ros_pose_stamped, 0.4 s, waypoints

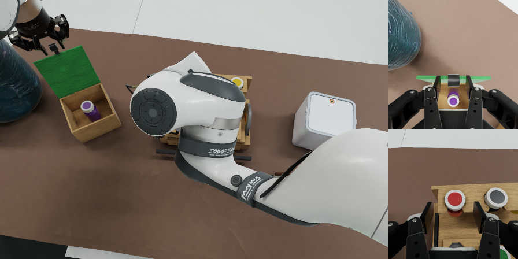R 584 105 225, 71 2 -71, 1 -100 -2, 59. L 625 468 244, 21 16 -97, 59 -81 0, 45. Camera 181 24 777, 42 4 -91, 13 -99 1
right_pose: {position: {x: 0.5841, y: 0.1055, z: 0.2245}, orientation: {x: -0.924, y: -0.002, z: -0.382, w: 0.010}}
right_gripper: {position: 0.0586}
left_pose: {position: {x: 0.6254, y: 0.4678, z: 0.2445}, orientation: {x: -0.943, y: -0.306, z: -0.124, w: 0.042}}
left_gripper: {position: 0.0446}

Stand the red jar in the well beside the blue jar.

right_pose: {position: {x: 0.5976, y: 0.1036, z: 0.2087}, orientation: {x: -0.924, y: -0.005, z: -0.381, w: 0.008}}
right_gripper: {position: 0.0592}
left_pose: {position: {x: 0.6255, y: 0.4678, z: 0.2444}, orientation: {x: -0.943, y: -0.306, z: -0.123, w: 0.043}}
left_gripper: {position: 0.0441}
